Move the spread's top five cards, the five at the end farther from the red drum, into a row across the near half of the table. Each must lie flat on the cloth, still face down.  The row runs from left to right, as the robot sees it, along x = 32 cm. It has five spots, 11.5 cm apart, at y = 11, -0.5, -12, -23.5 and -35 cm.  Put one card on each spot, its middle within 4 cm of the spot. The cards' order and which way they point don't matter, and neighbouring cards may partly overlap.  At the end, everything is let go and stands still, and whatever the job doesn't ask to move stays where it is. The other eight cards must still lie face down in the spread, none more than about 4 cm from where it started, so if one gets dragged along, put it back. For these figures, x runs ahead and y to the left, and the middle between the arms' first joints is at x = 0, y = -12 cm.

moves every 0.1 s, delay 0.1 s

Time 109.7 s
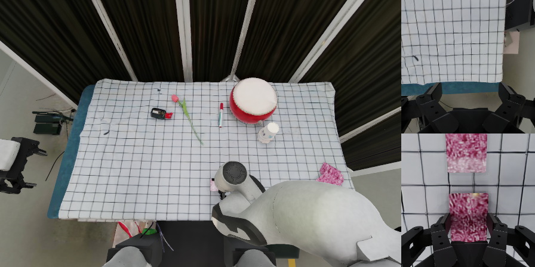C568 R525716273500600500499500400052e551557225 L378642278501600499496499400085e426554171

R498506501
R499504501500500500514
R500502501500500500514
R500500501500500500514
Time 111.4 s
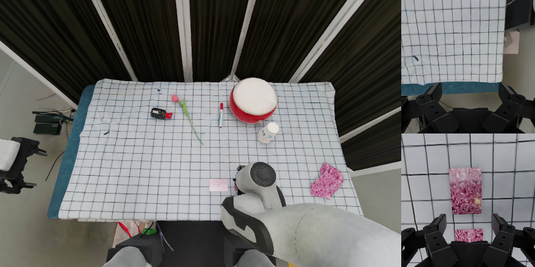C568 R546709272501600503495503400066e552552211 L378642278501600499496499400085e426554171

R535499497502501499500
R536498499502502499500
R536499498502502499500
R536500497502502499500
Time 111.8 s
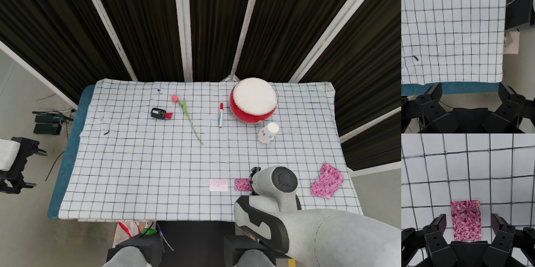C568 R560708271502600505492505400066e555552209 L378642278501600499496499400085e426554171

R535500498
R535500497502502499500
R535500498
R535500498502501499500
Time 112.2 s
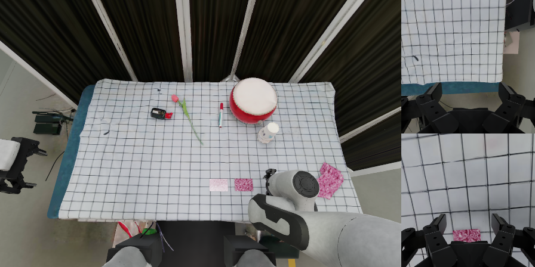C568 R575708270504600507489508401066e559552209 L378642278501600499496499400085e426554171

R536501498502502499500
R536501498
R535501498502502500500
R535500500502502500500
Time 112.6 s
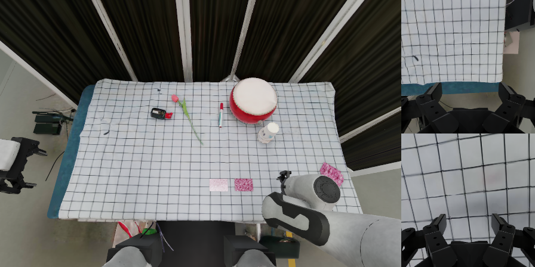C568 R590708268505599510486510401066e564552210 L378642278501600499496499400085e426554171

R534501499502502499500
R536502498
R536501498502502499500
R536502498
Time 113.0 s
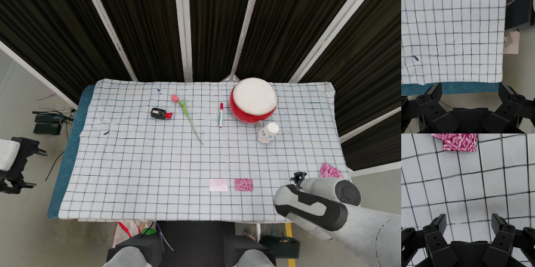C568 R605708268507599512483513402066e569553211 L378642278501600499496499400085e426554171

R534502499502502500500
R535503499502502500500
R536504499502501499500
R534505499501501499500
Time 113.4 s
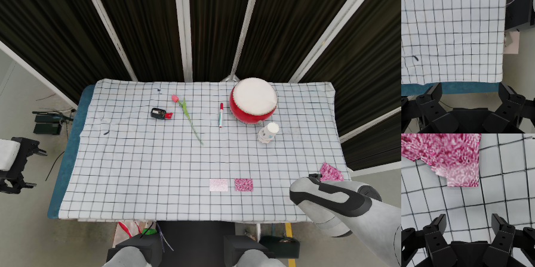C568 R620708266508599514480516403066e575555213 L378642278501600499496499400085e426554171

R530506499501502499500
R521503500
R516503499
R514504499
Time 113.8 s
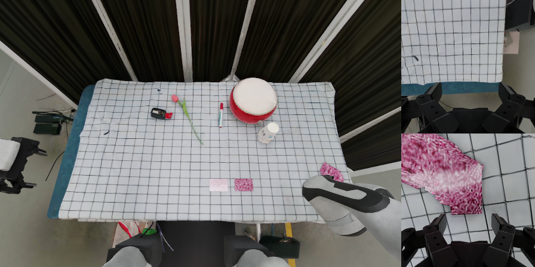C568 R631710266510598516478517404066e582558214 L378642278501600499496499400085e426554171

R516505499
R514505499
R509503500
R507502500
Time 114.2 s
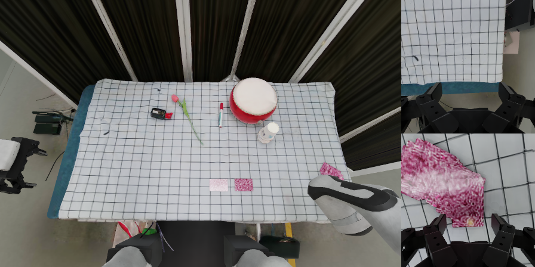C568 R636711265510598516478517404066e586559214 L378642278501600499496499400085e426554171

R508502499
R508503499
R508503499
R506502499
